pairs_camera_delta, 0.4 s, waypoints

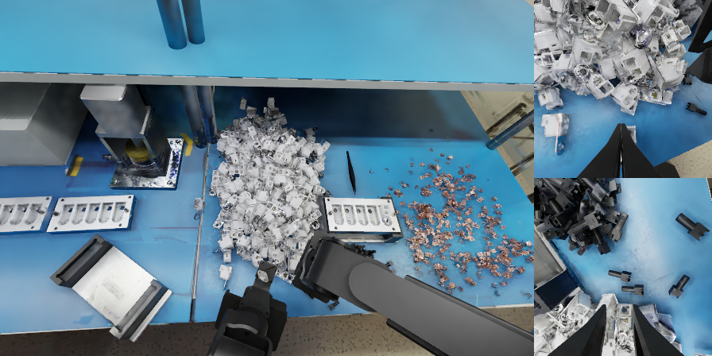R 94 174 504, 1 29 96, -45 86 -25, 24. L -13 209 466, 15 -15 98, 95 30 -10, 0. Camera 553, 8 -50 -86

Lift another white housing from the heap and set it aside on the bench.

R: position x=+1 y=+0 z=+1 rotation rx=+0.0 ry=-0.3 rz=+0.1 grip=-1 | L: position x=-1 y=+11 z=+10 rotation rx=-1.0 ry=-0.4 rz=+0.3 grip=-1
